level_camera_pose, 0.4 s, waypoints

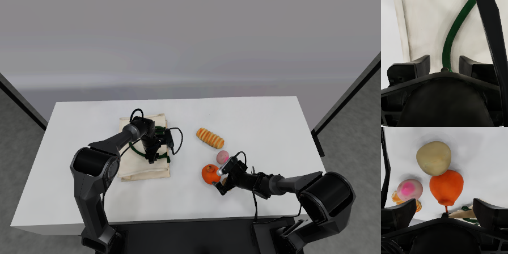R 137 879 334, -45 77 45, -70 0 -71, 99. L -156 873 427, 2 100 1, -10 -1 99, 43. Camera 987, 0 84 54, 100 0 0
R534720333455577545430500429099 L461718357502600501490499599043

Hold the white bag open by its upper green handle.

R532721334453577544432501426099 L462720357499600498495501600043
